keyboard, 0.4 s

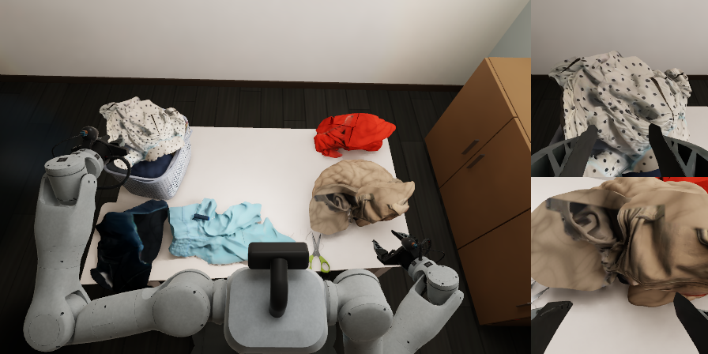R 438 1069 382, -31 57 77, 92 -2 38, 82. L -437 785 585, -1 52 86, 100 0 1, 43. Camera 1251, 2 87 50, 100 -2 0

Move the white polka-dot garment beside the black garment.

L> d9 f16 w74 k4 q5 x1
